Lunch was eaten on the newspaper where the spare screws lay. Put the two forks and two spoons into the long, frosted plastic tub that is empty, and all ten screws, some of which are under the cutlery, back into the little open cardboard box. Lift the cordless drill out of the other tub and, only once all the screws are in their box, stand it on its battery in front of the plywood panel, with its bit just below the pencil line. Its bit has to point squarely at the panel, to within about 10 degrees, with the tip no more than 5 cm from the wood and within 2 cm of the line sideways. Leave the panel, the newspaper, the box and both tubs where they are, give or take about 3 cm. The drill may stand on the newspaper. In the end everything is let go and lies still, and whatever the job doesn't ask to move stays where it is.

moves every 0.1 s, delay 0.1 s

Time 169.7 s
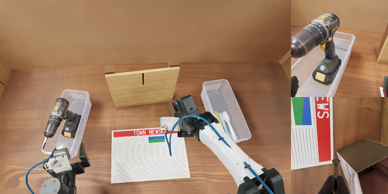C562 R535700334486592536489462592005 L428682298480525595598498521095

R516487569509469489496
R515499560506472490496
R510520539499479493496
R505535524494486496496
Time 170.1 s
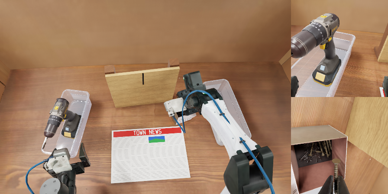C562 R540699353486591538462460583005 L428682298480525595598498521095

R502545511490491498496
R501547507489495499496
R501538508493497500496
R501529511497498501496
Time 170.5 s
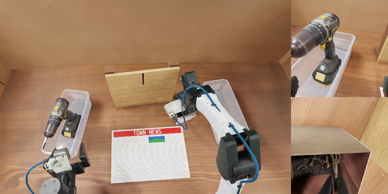C562 R541714353489596525455473585005 L428682298480525595598498521095

R501521513
R502521511
R502519507
R503517503
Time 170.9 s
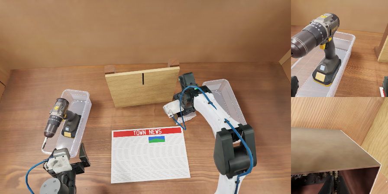C562 R540717355488596527455470584005 L428682298480525595598498521095

R503515502
R503514502
R503514502
R503514502
R503512501
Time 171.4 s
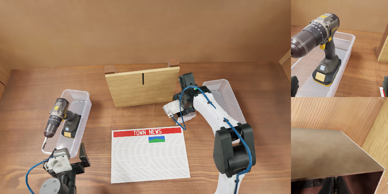C562 R540719356488596526455471584005 L428682298480525595598498521095

R502506501
R500502501
hold
hold
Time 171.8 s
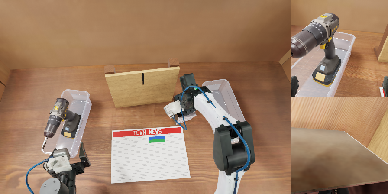C562 R541721356487596525455472585005 L428682298480525595598498521095

hold
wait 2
R500499501501500500514 L494492511487504501500
R500499501501501500510 L488483522475507502500
R501480498505501501506 L478472540468513504500
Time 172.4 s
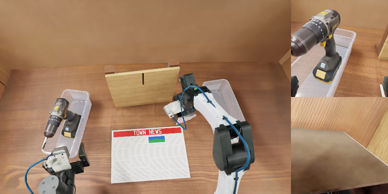C562 R541721356486596525455471584016 L426682300482540590598498521095

R502461495509500502500 L474465551470518506500
R502433492513500503500 L469472559471521506500
R502408494517500504500 L468479562473524505500
R502399493515500504500 L471486556474525503500
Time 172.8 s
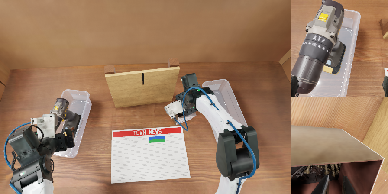C562 R541708354485594532455465582015 L415677318497575566600500504095

R502400495512500503500 L474486549476526502500
R502428495512500503500 L483487533488520503500
R503455491513500503500 L490489521499513504500
R503476489508500502500 L499491506503507503500
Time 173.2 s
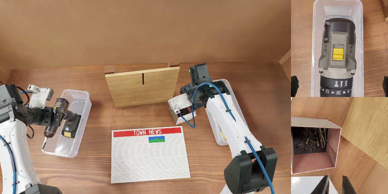C562 R542687352482589541457455578015 L409676329509589545599498484095

R502489490503500501500 L500491503503504501500
R501492495 L501494502502503500500
R501492495 L500494502502502500500
R501491495 L501495502
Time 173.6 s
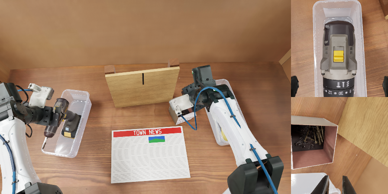C562 R542686350482589542457454578015 L409674330509588547598500481095

R501491495 L500497501
R501491497
R501492498
R500496499
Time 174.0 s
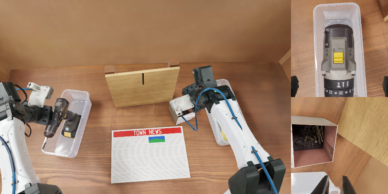C562 R542684349481588544457453577015 L409673330509587548598500481095

R500500499
hold
hold
hold
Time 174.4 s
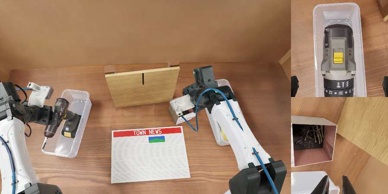C562 R543684349481588544457453577015 L409673330510588547598500480095

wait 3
L500518505
L500535510
L504553508
L509563503495500497500
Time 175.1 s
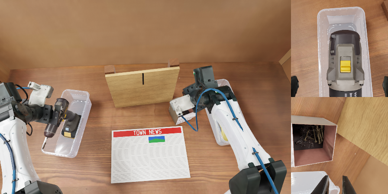C562 R543684349481588544457453577015 L407679334508586551598503481095

L509546500495499497473
L509528498496499497473
L506512498498499499460
L506509498498500499460
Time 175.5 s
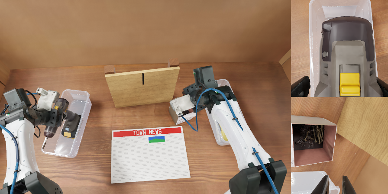C562 R543684349481588544457453577015 L408688335510586549598500480054

L504509497498499500460
L503509497498499501460
L503509497497499500460
L503509497497499500460
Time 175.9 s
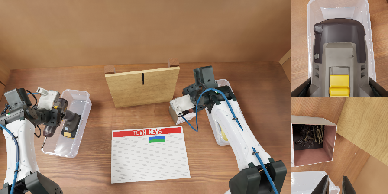C562 R543684349481588544457453577015 L408688335510586549598500480053

L503509497
L503509497
L503509497
L502509497
L502509497
L503509497
L503509497
L503509497
L504484505506501501490
L506459512515502502490
L507444510515502502490
L508429508514502502490
L508410507515502502490
L507395511518503503490
L505385519523503504490
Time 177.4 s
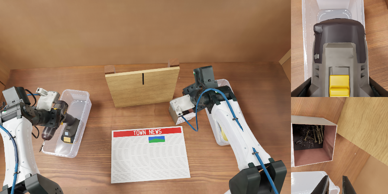C562 R543684349481588544457453577015 L409681330511590541598496482053

L506384518524504504490
L515390511524507504490
L523396506524510503490
L545414501524520503490
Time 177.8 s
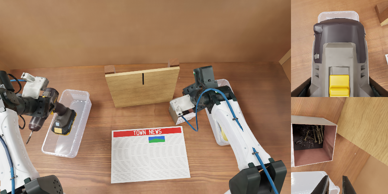C562 R543684349481588544457453577015 L409659332509588546598500481053

L564428498526530503490
L580446493524538501490
L589452485522541498490
L592455477521541497490
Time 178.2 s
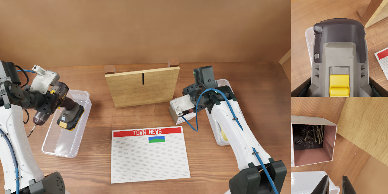C562 R543684349481588544457453577015 L425657334521587545589502455053

L591454474522540496490
L588454472522540495490
L586455471521539493490
L585457471520539492490
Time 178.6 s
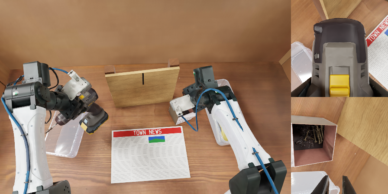C562 R543684349481588544457453577015 L449659330536587535567502426053

L584460469519539491490
L583465468515538489490
L580471468512538488490
L575482471509537488490
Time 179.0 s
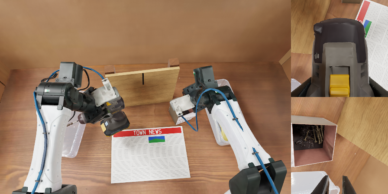C562 R543684349481588544457453577015 L472660324545587520535503407053

L572494476505537488490
L567507481505536488490
L563514483505535487490
L546513487507525486490
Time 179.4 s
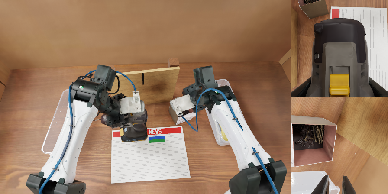C562 R543684349481588544457453577015 L490672319548588500501499400053

L532508491507515484490
L521497492507508484490
L516487492506505485490
L516479492506504484490
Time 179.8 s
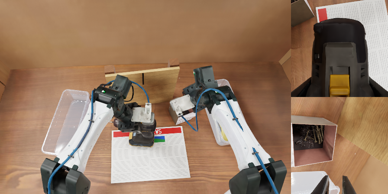C562 R543684349481588544457453577015 L494688318547588494491498400053

L517476495507504483490
L512482494505503488490
L506489493502503494490
L501499493500502498490
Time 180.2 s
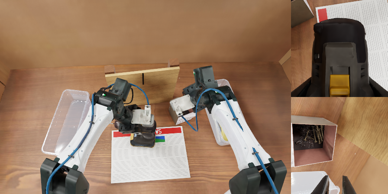C562 R543684349481588544457453577015 L495688319550587496491501400053

L496509493498502502490
L497508493498502502490
L497508493498501502490
L497508493498501502490
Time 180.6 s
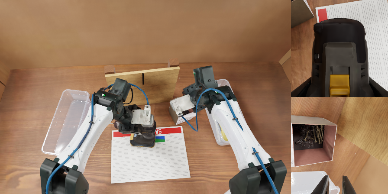C562 R543684349481588544457453577015 L495689319550587496491501400053

L497508493498501502490
L497508493498501502490
L497508493498501502490
L497507493498501502490
L497507493498502502490
L497507493498502502540
L497508494498501502540
L498507494498501502533
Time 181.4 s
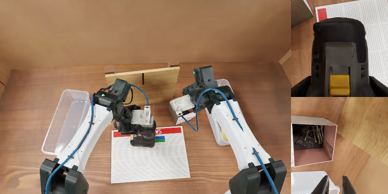C562 R543684349481588544457453577015 L494690318549587495491500400090

L500502497
L501499498
L501499498
L501499499
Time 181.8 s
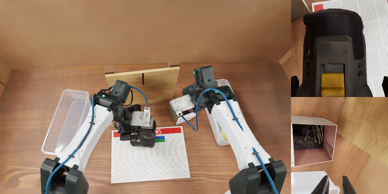C562 R543684349481588544457453577015 L494691318548588495490500400094

hold
L496482500
L492465501
L483448506504496500500
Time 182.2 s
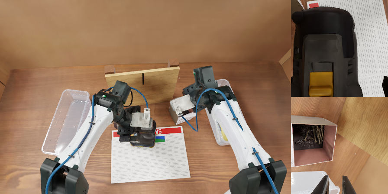C562 R543684349481588544457453577015 L493688314546588490489494401094

L475443510508491501500
L464463505510479505500
L459477501513470509500
R487490492494506505516 L455488492513461510500
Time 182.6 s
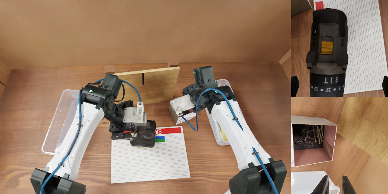C562 R543684349481588544457453577015 L485677315543590503502502400094

R474481484488511510516 L452497490512456509500
R454471477485516514524 L450503491511453507500
R436471476485518516516 L449504492511452504500
R428480470481520517524 L448504492513452501500
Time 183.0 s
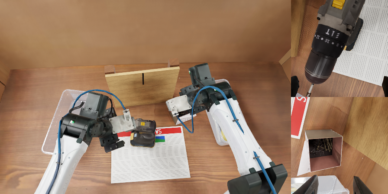C562 R533676339478592532468462587045 L472677310530590531540518410094

R427485468478523516517 L448503492516453498500
R428487467477525515524 L448502491518454495500
R427488467477526514517 L449502490519455492500
R435501471476526513524 L449502490520457489500
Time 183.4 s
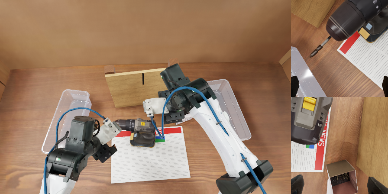C562 R510669326472594517488479597078 L458680306514580559573531440094

R444514475474526512517 L450503490521458487500
R465516485480520508508 L450503490523461484500
R479511493487513505500 L451503489524464482500
R488506498493507503500 L453503488526468480500
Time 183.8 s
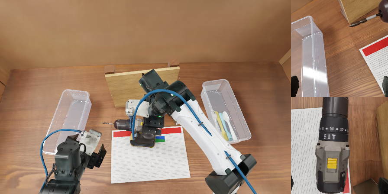C562 R499672319466594506508496600094 L443681302497559580594530481094

R490505500495504502500 L458501487528472478500
R491506500496502502500 L467502489528478476500
R491506500497501501500 L476501491530483474500
R492505501 L489499495521491480500
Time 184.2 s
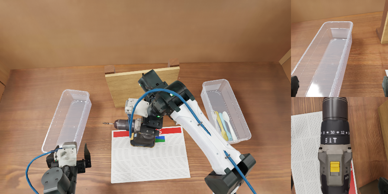C562 R498672319465593505512500599094 L428683298479532592598511519094

R494503501 L499498498511498486500
R497500502 L503494501506501492500
R499497501 L501493501504500496500
R500497501 L500495500503499498500
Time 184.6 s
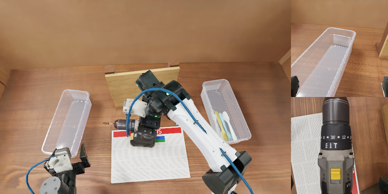C562 R496674319465594503512501599094 L428683298481527594598500520094

R500498500 L499494500503498498500
L498495500503498499500
L498497500
L498499499
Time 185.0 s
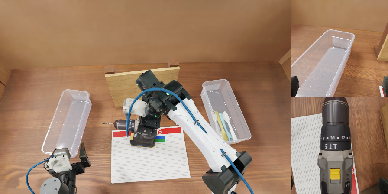C562 R496673319465594503512501599094 L428682298481525595598498521094

hold
hold
hold
hold
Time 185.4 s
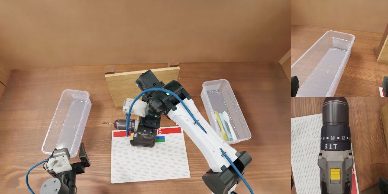C562 R496673319465594503512501599094 L428682298480525595598497521094

hold
hold
hold
R497517500
R494535500
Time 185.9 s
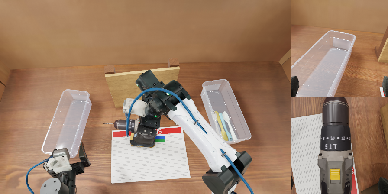C562 R495674321463593506512499599094 L428682298479525595598498522094

R497552493497500498500
R500555490496501497500
R503534491497501498474
R504512493498502499474
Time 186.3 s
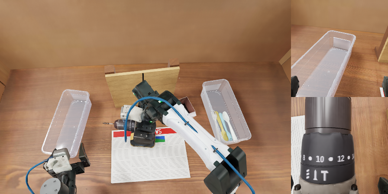C562 R492691320464593503510501599081 L428682298479525595598498522094

R504499496499502500460
R504497496500502500460
R504498497500502500460
R505498497500502499460
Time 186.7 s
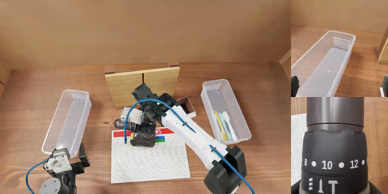C562 R492692320464593503510501599053 L428682298479525595598498522094

R505498497500502499460
R505498497500502500460
R505498497
R504498498
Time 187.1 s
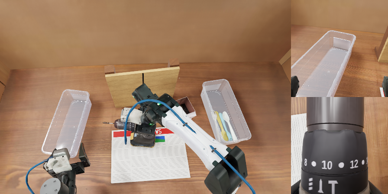C562 R492692319464593503510500599053 L428682298479525595598498522094

R504498499
R504498499
R503498499
R502498500
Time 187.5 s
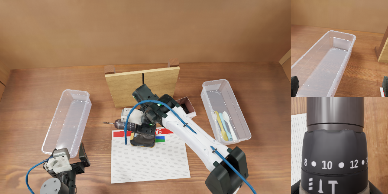C562 R492692319464593504511500599053 L428682298479525595598498522094

R501498500
R500497499
R500498499
R493474500504498507490
R487450501509497514490
R488436500509497514490
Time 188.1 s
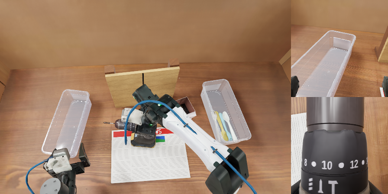C562 R493691318465594503512502599053 L428682298479525595598498522094

R488423501509497514490
R488417506511503515490
R486419514514509517490
R488433517514517516490
